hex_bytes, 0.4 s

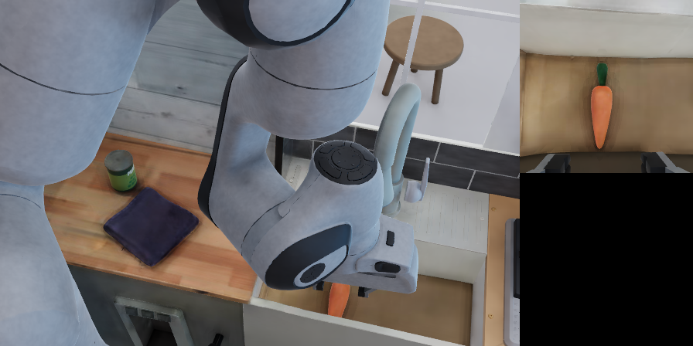R 115 810 464, 8 100 3, 97 -7 -21, 50. Camera 949, 0 77 64, 100 0 0

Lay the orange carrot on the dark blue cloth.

80380483380A80B81E55D
